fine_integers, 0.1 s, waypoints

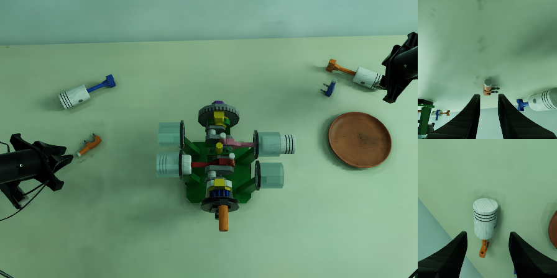R 558 -406 82, 38 12 -92, -86 41 -30, 52. L 379 347 45, 49 -50 -71, 72 70 1, 23. Camera 18 12 855, 44 0 -90, -2 -100 -1
55812,-40623,8225,-15078,22906,-1604,5199,37907,34678,4529,9326,22080,-3752,2326

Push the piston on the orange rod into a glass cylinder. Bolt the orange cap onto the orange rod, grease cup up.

56301,-41300,7120,-15062,22874,-1626,5242,37963,34630,4480,9366,22050,-3870,2424
